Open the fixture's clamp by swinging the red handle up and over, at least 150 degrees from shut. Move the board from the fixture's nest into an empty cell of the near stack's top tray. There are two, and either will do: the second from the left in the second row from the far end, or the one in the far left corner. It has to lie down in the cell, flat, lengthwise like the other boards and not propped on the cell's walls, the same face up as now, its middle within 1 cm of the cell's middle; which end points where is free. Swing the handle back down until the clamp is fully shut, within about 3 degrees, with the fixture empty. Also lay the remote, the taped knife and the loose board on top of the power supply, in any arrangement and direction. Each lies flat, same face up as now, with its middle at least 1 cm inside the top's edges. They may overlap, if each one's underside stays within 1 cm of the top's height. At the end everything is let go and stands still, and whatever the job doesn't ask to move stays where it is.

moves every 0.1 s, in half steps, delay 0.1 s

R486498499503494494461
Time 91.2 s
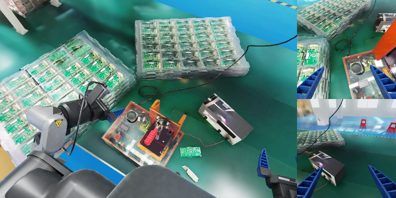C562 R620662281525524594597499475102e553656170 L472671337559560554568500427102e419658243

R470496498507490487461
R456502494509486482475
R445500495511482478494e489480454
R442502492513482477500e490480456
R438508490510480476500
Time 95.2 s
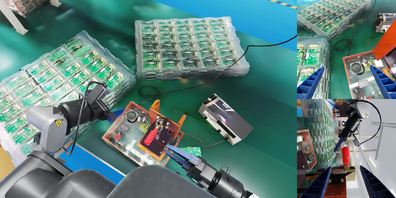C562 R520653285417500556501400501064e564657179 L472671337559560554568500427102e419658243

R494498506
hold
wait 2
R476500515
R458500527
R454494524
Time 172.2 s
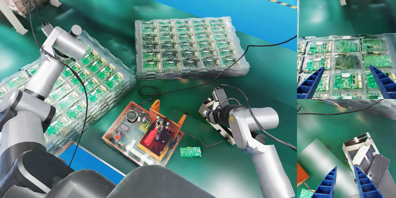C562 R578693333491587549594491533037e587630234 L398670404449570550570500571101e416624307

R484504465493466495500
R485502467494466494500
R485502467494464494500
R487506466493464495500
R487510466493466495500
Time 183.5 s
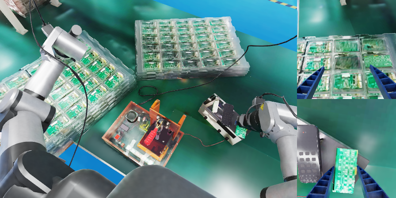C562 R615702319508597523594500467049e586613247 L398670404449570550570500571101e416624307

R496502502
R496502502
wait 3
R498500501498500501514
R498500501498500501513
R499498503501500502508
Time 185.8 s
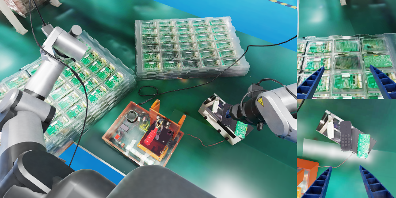C562 R593670316507597523595501468061e599598237 L398670404449570550570500571101e416624307

R506498499
hold
hold
hold
hold
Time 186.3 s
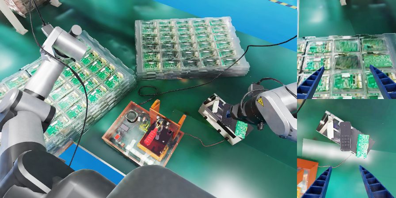C562 R594670316507597523595501467061e599597237 L398670404449570550570500571101e416624307

hold
hold
hold
hold
hold
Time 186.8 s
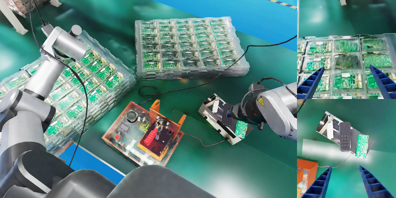C562 R594670316507597523595501467061e599597237 L398670404449570550570500571101e416624307

hold
hold
hold
hold
hold
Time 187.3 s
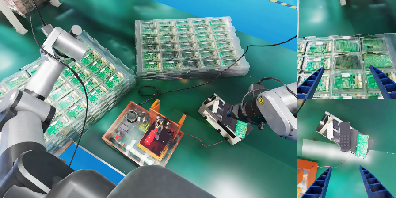C562 R594670316507597523595501467061e599597237 L398670404449570550570500571101e416624307

done
